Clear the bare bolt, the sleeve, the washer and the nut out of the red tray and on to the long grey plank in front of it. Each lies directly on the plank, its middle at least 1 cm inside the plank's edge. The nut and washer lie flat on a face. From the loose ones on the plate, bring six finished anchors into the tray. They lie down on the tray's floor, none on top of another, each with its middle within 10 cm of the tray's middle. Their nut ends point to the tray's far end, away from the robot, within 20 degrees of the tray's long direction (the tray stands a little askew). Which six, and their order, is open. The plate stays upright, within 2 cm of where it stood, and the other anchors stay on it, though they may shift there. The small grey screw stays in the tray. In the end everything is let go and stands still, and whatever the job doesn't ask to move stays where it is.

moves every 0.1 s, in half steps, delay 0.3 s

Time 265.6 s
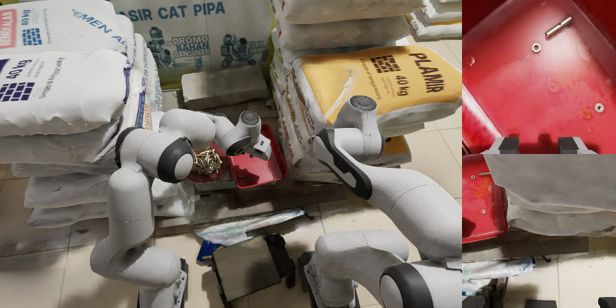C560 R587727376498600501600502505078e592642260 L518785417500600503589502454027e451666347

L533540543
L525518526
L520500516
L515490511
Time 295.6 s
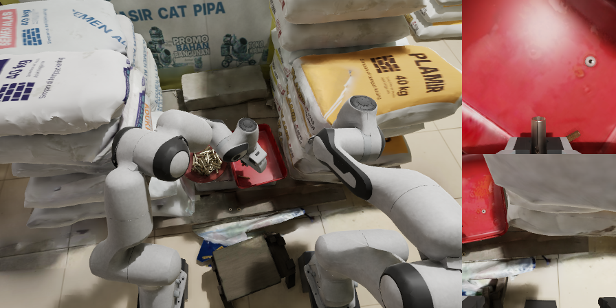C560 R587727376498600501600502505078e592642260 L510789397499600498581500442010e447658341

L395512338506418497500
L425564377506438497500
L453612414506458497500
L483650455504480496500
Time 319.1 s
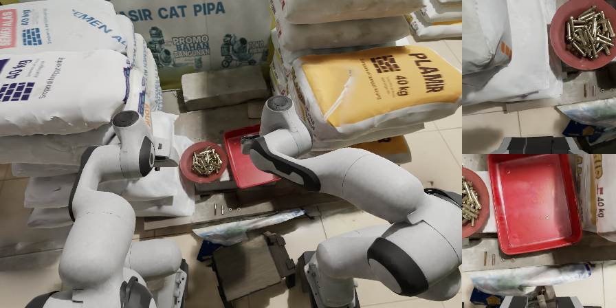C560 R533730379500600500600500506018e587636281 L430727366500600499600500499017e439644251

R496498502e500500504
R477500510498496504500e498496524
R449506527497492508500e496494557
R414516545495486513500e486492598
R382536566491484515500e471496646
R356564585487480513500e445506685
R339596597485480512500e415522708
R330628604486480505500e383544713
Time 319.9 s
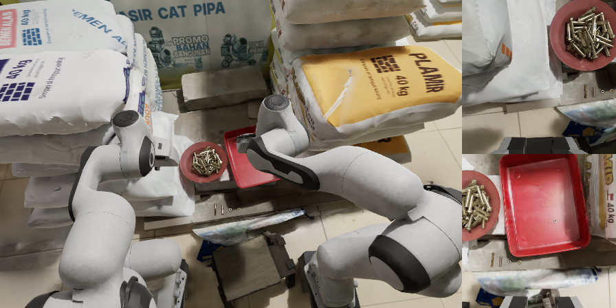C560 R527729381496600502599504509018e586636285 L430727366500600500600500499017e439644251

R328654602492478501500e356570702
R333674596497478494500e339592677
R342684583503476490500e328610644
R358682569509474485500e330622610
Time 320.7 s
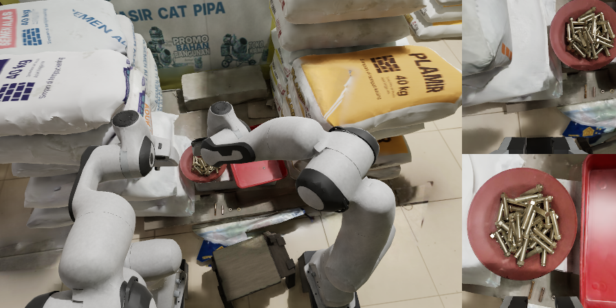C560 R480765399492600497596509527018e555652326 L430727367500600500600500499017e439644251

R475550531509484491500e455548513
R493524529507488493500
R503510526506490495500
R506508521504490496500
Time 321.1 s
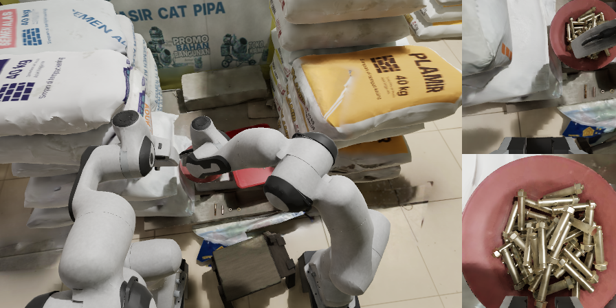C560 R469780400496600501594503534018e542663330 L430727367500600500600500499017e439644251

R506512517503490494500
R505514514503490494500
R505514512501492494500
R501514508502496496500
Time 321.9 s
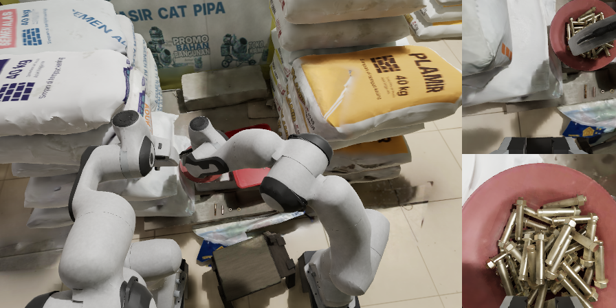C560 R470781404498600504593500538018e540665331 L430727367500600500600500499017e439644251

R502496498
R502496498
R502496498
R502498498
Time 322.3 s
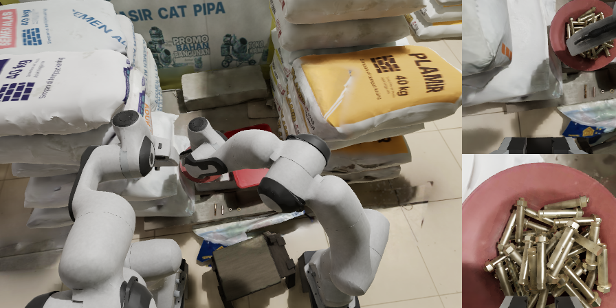C560 R469782404498600504592500538018e539666331 L430727367500600500600500499017e439644251

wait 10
R502500498502500502500
hold
R502504498506500503500
R502506498511502505500
R502510496515502507500
R504510496515500507500
R503510494515500507500
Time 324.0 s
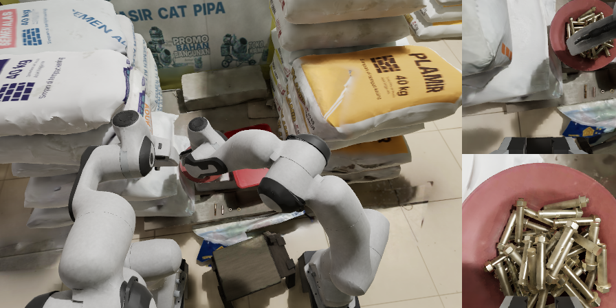C560 R469782404498600505593500538018e539666331 L430727367500600500600500499017e439644251

R504508496515500505500
R504506498513500505500
R504504498513500505500
R502516500508500503500
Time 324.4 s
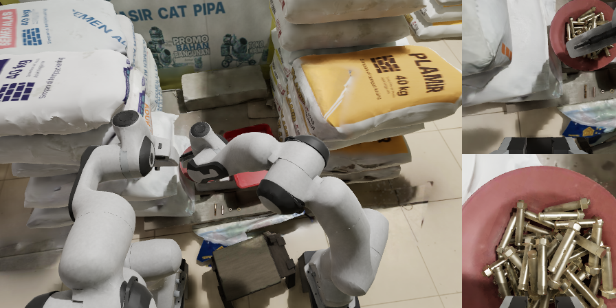C560 R469784404495599511593500538018e538666330 L430727367500600500600500499017e439644251

R502530504506500503500
R501536506
R497542508
R495542511
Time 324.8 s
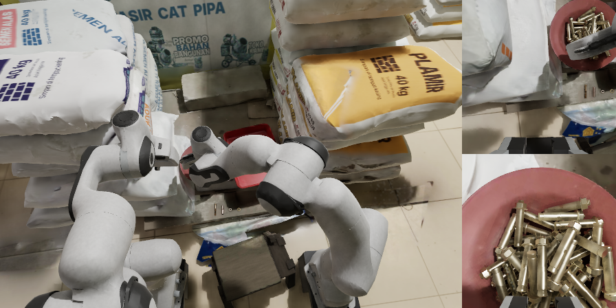C560 R470785403494599514593500537018e537666329 L430727367500600500600500499017e439644251

R493540511
R491536513
R489532513
R487526513
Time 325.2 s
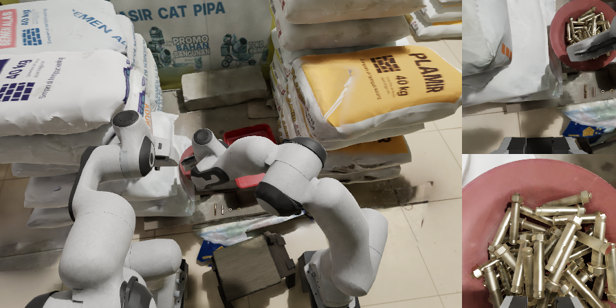C560 R470789403495599515593499538018e536667330 L430727367500600500600500499017e439644251

R487522513
R485518514
R485518514
R485516514
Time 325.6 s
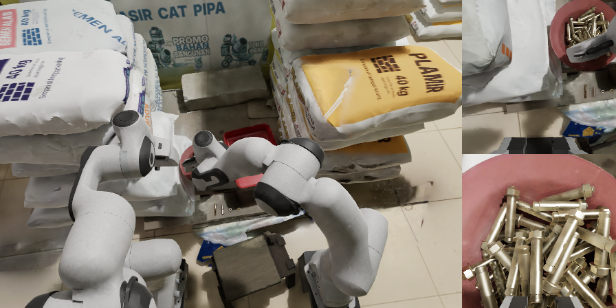C560 R471791403495599515593499538018e536669330 L430727367500600500600500499017e439644251

R485518514
R487516513
R491514509
R495508507500500502495
R498502502500500502495
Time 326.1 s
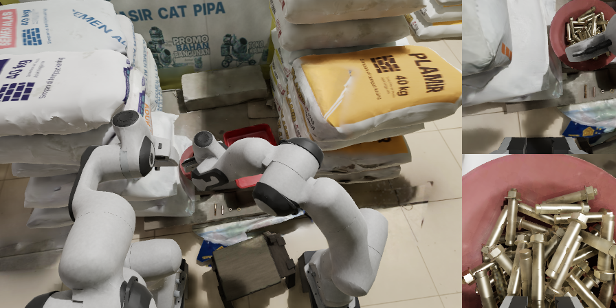C560 R470792404494598516593499538018e535670331 L430727366500600499600500499017e439644251

R500498500500500500494
R502496498500500500495
R502496496500500500495
R502496496498500500495
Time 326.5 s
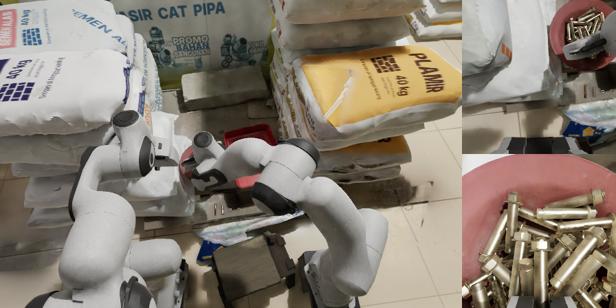C560 R469793405493598517593500538011e534672332 L430727366500600499600500499017e439644251

R502496496498500500495
R502496496498500500495
R501490494500500500506
R501484494
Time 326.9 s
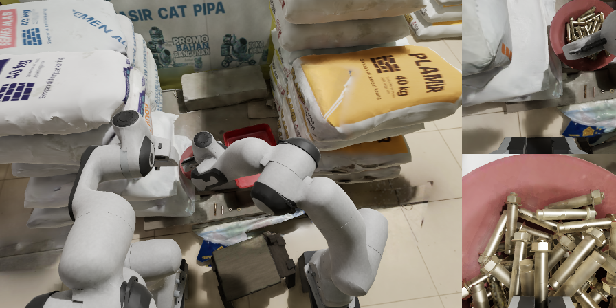C560 R469793405493598517593500538009e534672332 L430727366500600500600500499017e439644251

R503476492
R503468492
R503468490
R505474489
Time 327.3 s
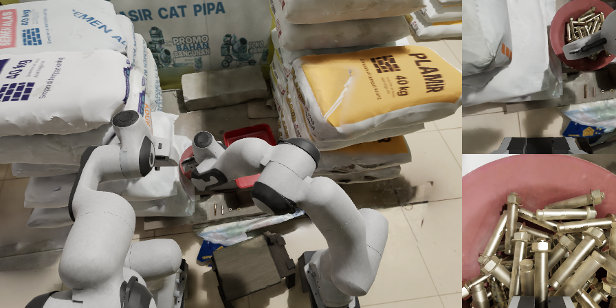C560 R469793405493598517593500538009e534671332 L430727366500600500600500499017e439644251

R509480487
R511486487
R511486487
R511486487
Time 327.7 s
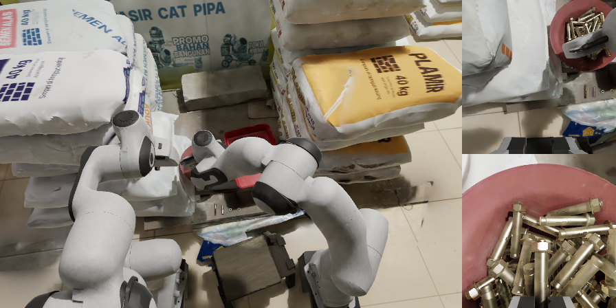C560 R468791406492598518593501538009e535670331 L430727366500600500600500499017e439644251

R511488487
R511488489
R507492493
R506496499
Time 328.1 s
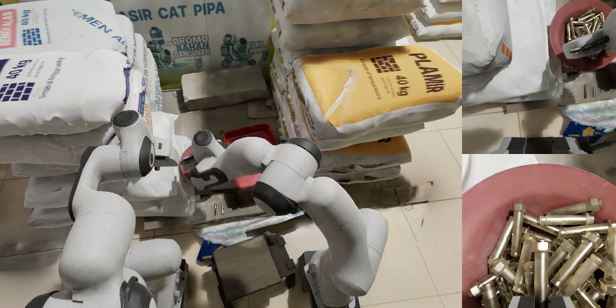C560 R468790405492598517593501538009e535670331 L430727366500600500600500499017e439644251

R504500504
R503504506
R501504506
R498504504
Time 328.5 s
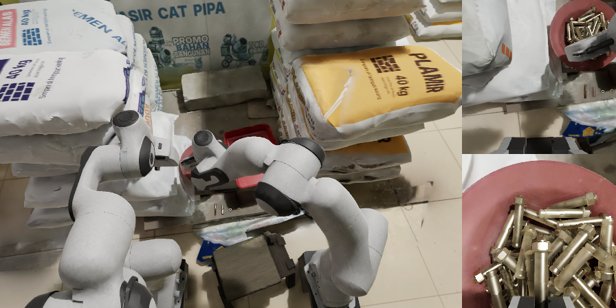C560 R469789404493598516593501538009e536668330 L430727366500600500600500499017e439644251

R496504502
R496504502
R496504502
R496504504
R496504504
R498504504
R496504504
R496504504
R496504504
R496504504
R496504504
R496502504
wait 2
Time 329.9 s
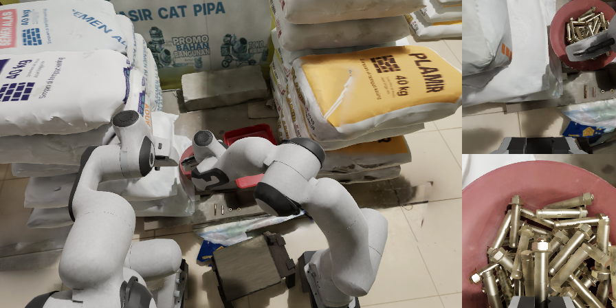C560 R470789404493598517593500538009e536668330 L430727366500600500600500499017e439644251

hold
hold
hold
R502476498
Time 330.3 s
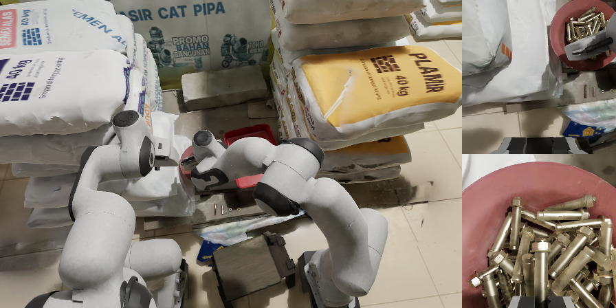C560 R469789404493598517593500538009e536668330 L430727366500600500600500499017e439644251

R504454496
R543440512498502500500
R583430526496506498500
R633442543494508499500
R668456551494508499500
R686472553492506501500
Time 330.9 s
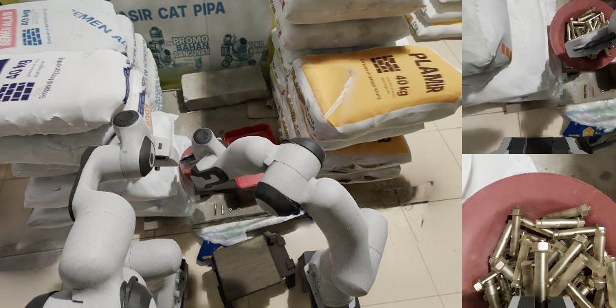C560 R471785408494598518593499536009e538667331 L430727366500600500600500499017e439644251

R690482553492504501500
R682484550494504503500
R674484548494506505500
R664500546495506507500
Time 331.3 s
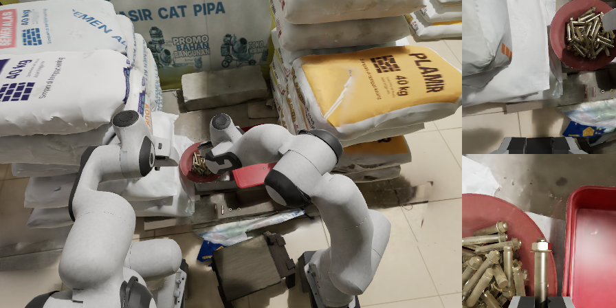C560 R492782418497598517595497530009e545662334 L430727366500600500600500499017e439644251

R658514546495506509500
R618556530497502508500
R576594514499500508500
R528604499499498508500
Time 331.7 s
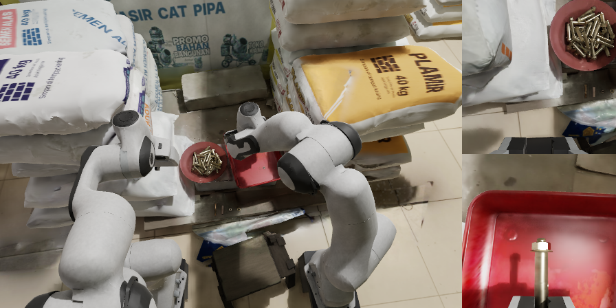C560 R523783431500599514597497524009e555661341 L430727366500600500600500499017e439644251

R499602490501496506500
R487574491501496506500
R486544499501496506500
R488522505501496508500
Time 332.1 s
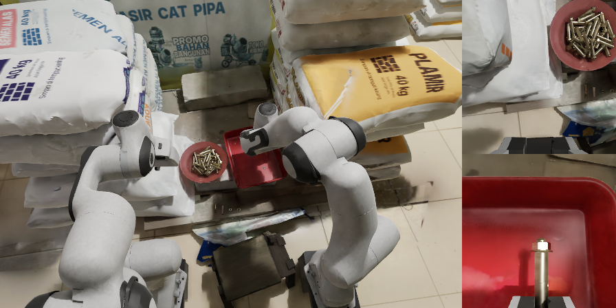C560 R534795433500599513597498522009e558665347 L430727366500600500600500499017e439644251

R493510507501496508500
R494504505501496508500
R496504502501496508500
R496502500501496506500
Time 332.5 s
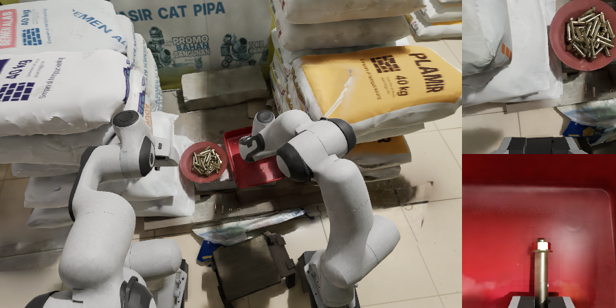C560 R533801433500599513597497523009e556669350 L430727366500600500600500499017e439644251

R496502500501496506500
R496502500501496506500
R496502500501496506500
R498502500503496506500
hold
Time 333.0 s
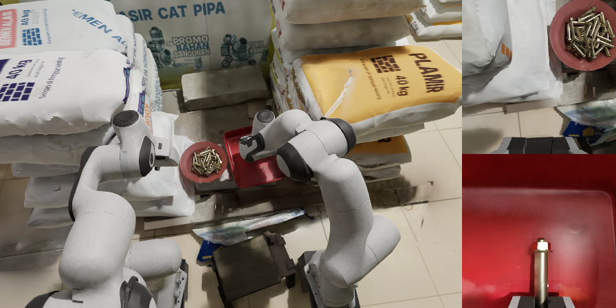C560 R532801433499599513597498523009e556670350 L430727366500600500600500499017e439644251

hold
R502502496
R500500496
R500500496
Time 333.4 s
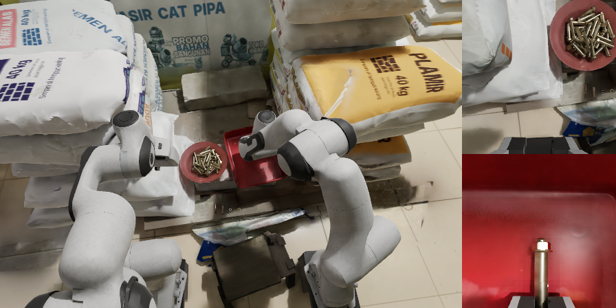C560 R532802434496599514597500524009e557670351 L430727366500600500600500499017e439644251

R500498496
R502498496
R502498496
R502498496
R502498496
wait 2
R500496498
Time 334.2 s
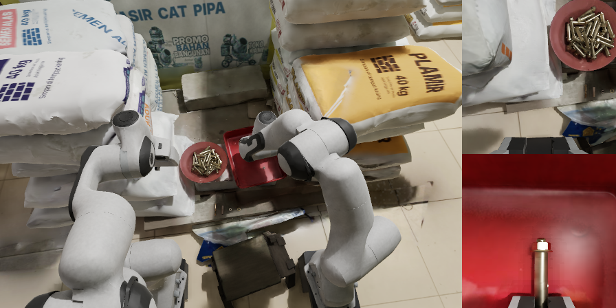C560 R532802433496599514597500525009e557670351 L430727366500600500600500499017e439644251

R500496500
R500496500
R500496500
R500496500
R500496500
R500496500500500500514
R500496500500500500511
R500496498500500500507
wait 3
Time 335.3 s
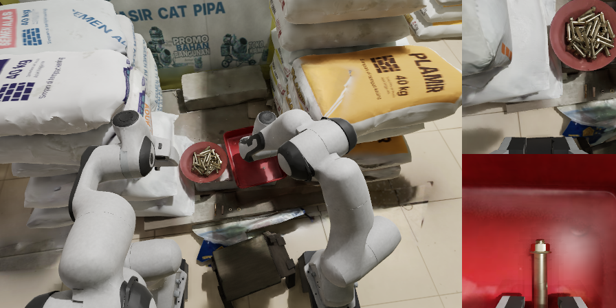C560 R532802433496599514597500525017e557670351 L430727366500600500600500499017e439644251

hold
R500476498
R500452500
R487412491498498498500
R476382482497496494500
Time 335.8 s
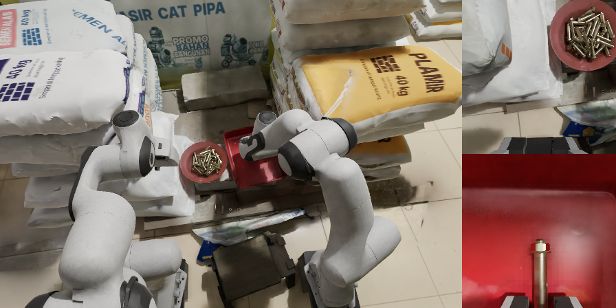C560 R532802433496599514597500525017e557669350 L430727366500600500600500499017e439644251

R435394456497486488500
R399418434496478482500
R371458417498474478500
R360490412499472474500
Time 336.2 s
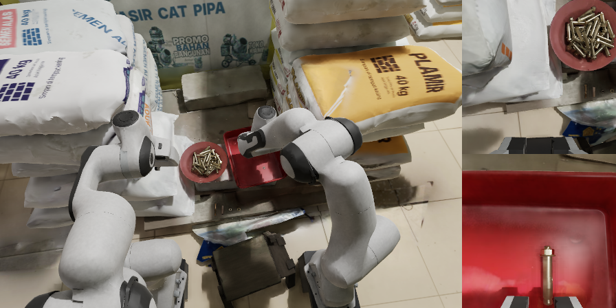C560 R528789433496599515596500528017e556663344 L430727366500600500600500499017e439644251

R363508418503472472500
R366512429505472471500
R365510441507472471500
R362510452509472473500
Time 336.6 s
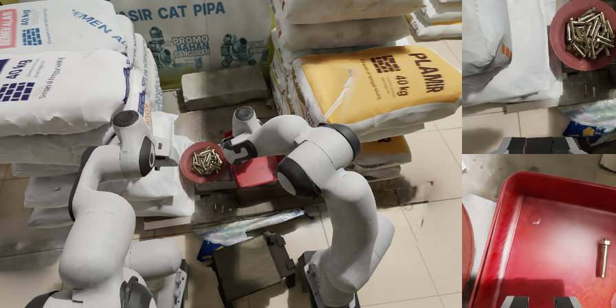C560 R506782417502599513590492544017e550658334 L430727366500600500600500499017e439644251

R359516458511474473500
R355522459511474475500
R366528466512482479500
R375532473512488483500
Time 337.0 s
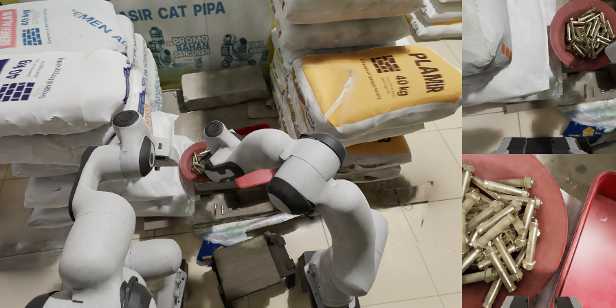C560 R485781403509598515579484559017e542660326 L430727366500600500600500499017e439644251

R402534488511496487500
R426532500509500489500
R453526511509504491500
R465518510507504491500 L504496504
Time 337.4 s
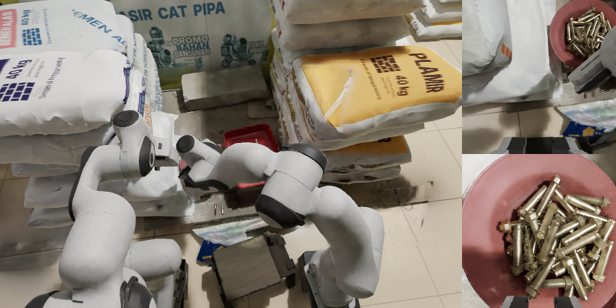C560 R466782393513597518572478566017e535664322 L430727366500600499600500499017e439644251

R500500500500500500500 L505494506
L505494506
L504496504
L504496504
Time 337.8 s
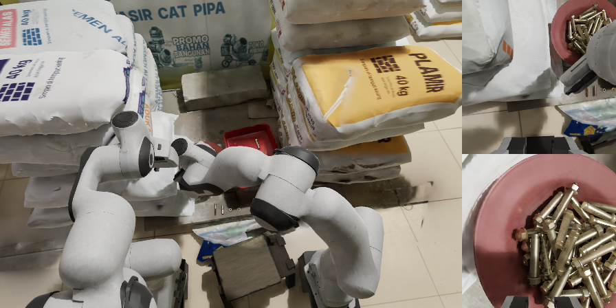C560 R464783394514597518571477566017e532667321 L430728366500600499600500499017e439644251

L500472496504498500500
L493448489508498499500
R484510506506502495500 L486422481512498499500
R471520509509502491500 L479400472514498497500
R471520511509502491500 L479418470510498497500
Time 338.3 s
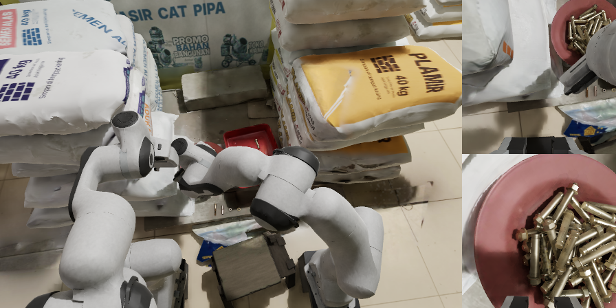C560 R464783394514597518571478566017e532667321 L430727366499600500600500499017e439645249

R475520515509504491500 L481446472506498499500
R484520522509506493500 L486476477
R491516525509506493500 L486492481
R494514525507506493500 L486498485
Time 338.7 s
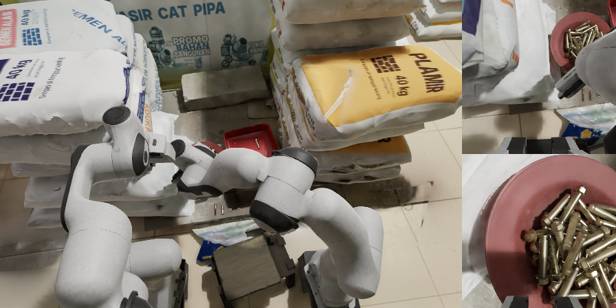C560 R462784392514597519570477567017e531668321 L429716365501600506600499501017e440648244

R494512523507506493500 L486500485
R492512519507504493500 L489498487
R489508513506502495500 L489498489
R491504507 L493496493
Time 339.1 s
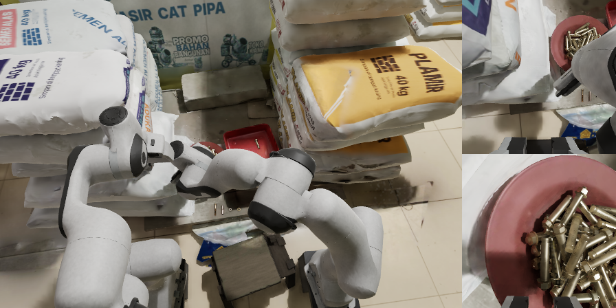C560 R462785393515597520571475566017e530669321 L428715364500600506600499501017e440650242

R494500503 L495496494
R500496500 L498498496
R504494500
R504494498
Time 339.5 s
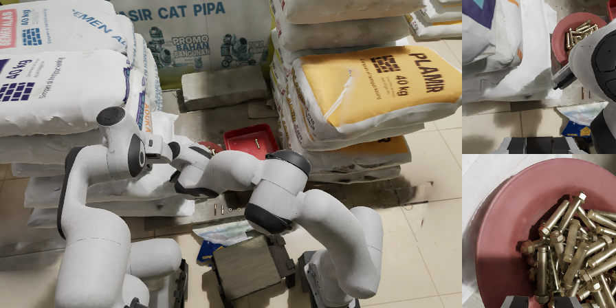C560 R460786395518596522571472565017e528672321 L427715363501600505600499501017e440650242

R504496498
R504496496
R504496496
R504496496
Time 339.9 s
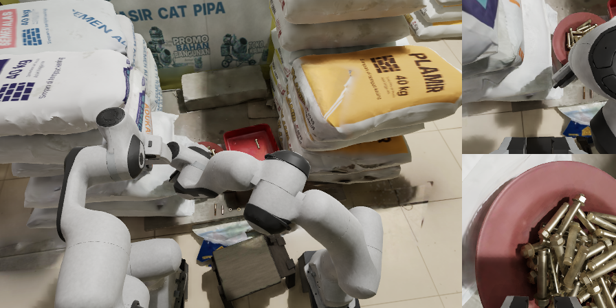C560 R460786395518596522571472564017e528672321 L427715362500600505600500500017e440651241

R504496496
R504496496
R504496496
R504496496
R504496496
R504498496
R504498496
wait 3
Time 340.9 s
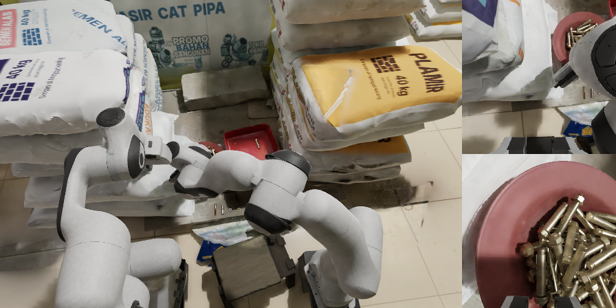C560 R460786395518596522571472564017e528672321 L427715362500600505600500500017e440651241

hold
hold
hold
hold
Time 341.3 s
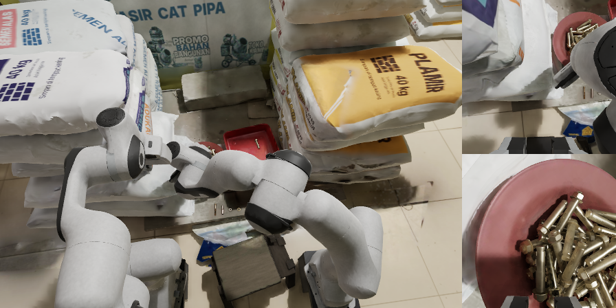C560 R461786395518596522571472564017e529671322 L427715362500600505600500500017e440651241

hold
R506496519491510509500
R514490535482520516500
R522484558471534527500
R526476576463540534500
R521476572465536534500
R514478561471530529500
R501488532480518520500
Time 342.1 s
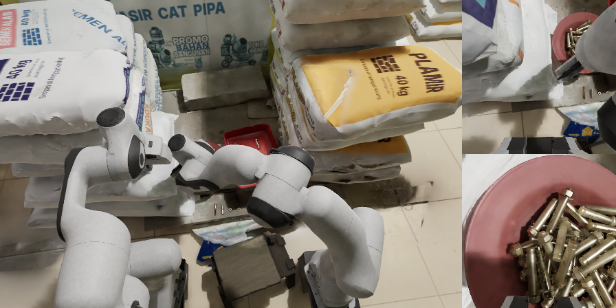C560 R464784400511599511581485556017e532670326 L427715363500600506600500500017e440651241

R489498509487510511500
R481504496491504507500
R481504492492502505500
R486504497494502503500
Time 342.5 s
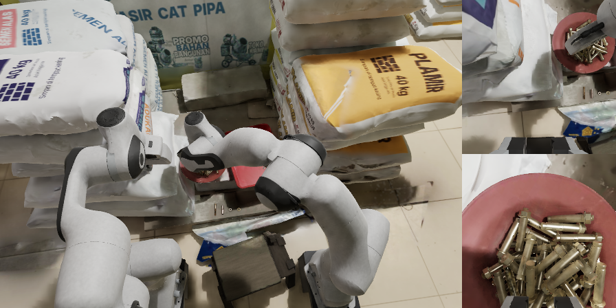C560 R468781408501600500589499546017e537669333 L427715363500600506600500500017e440651241

R488504501494502503500
R490504505
R493506507
R497508508
